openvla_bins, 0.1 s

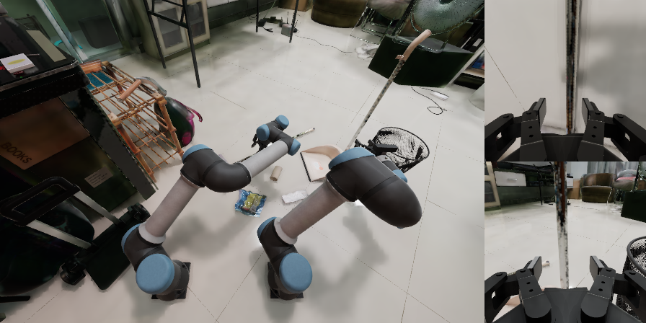R 645 -103 969, 4 -65 76, 100 3 -2, 60. L 86 -80 1188, -45 46 76, 46 85 -24, 45. Camera 980, 2 -62 -78

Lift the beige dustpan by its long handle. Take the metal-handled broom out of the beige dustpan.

128 128 128 128 128 128 180 128 128 128 128 128 128 134
